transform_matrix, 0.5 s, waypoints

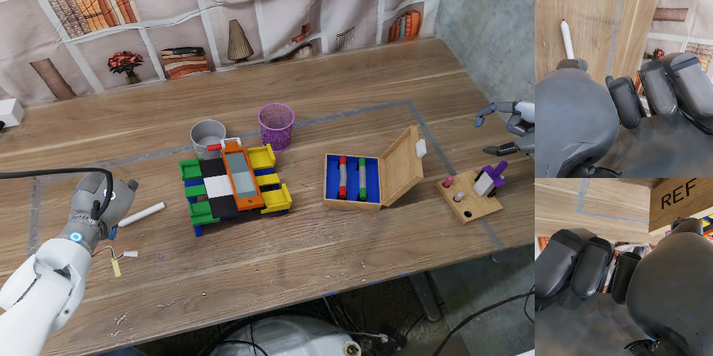R 449 -488 213, 23 57 -79, -97 17 -16, 48, tips -39 -141 230, -34 -197 230, -10 -145 131, 11 -149 125, 27 -153 115. L 510 259 182, 48 25 -84, 83 -45 34, 33, tips -29 144 235, -29 185 235, -4 146 139, 19 148 135, 33 153 123. Camera 48 86 875, 53 -15 -83, -27 -96 0
right matrix: -0.047 -0.973 0.228 0.449 -0.805 0.172 0.567 -0.488 -0.591 -0.157 -0.791 0.213; gripper: 0.048; thumb: -0.039 -0.141 0.230; index: -0.034 -0.197 0.230; middle: -0.010 -0.145 0.131; ring: 0.011 -0.149 0.125; little: 0.027 -0.153 0.115
left matrix: 0.292 0.828 0.480 0.510 0.858 -0.448 0.251 0.259 0.422 0.338 -0.841 0.182; gripper: 0.033; thumb: -0.029 0.144 0.235; index: -0.029 0.185 0.235; middle: -0.004 0.146 0.139; ring: 0.019 0.148 0.135; little: 0.033 0.153 0.123

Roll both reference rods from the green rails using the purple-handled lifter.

right matrix: 0.021 -0.992 0.128 0.434 -0.965 0.014 0.261 -0.533 -0.260 -0.129 -0.957 0.190; gripper: 0.047; thumb: -0.039 -0.140 0.230; index: -0.034 -0.196 0.230
left matrix: 0.292 0.828 0.479 0.510 0.858 -0.448 0.251 0.259 0.422 0.338 -0.842 0.182; gripper: 0.035; index: -0.028 0.184 0.235
